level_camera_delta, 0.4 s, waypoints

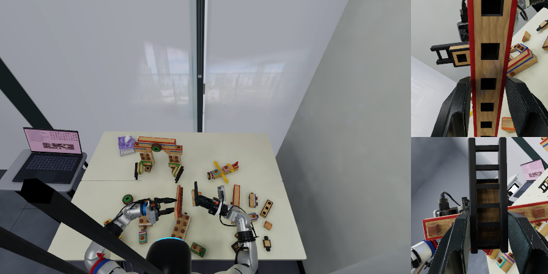R -16 779 376, -92 -25 29, 2 72 69, 31. L -105 788 352, 99 0 16, 10 78 -62, 31. Camera 1000, 2 73 68, 100 -2 0

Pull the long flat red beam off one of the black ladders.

R501498499500500499469 L504508481518513532469
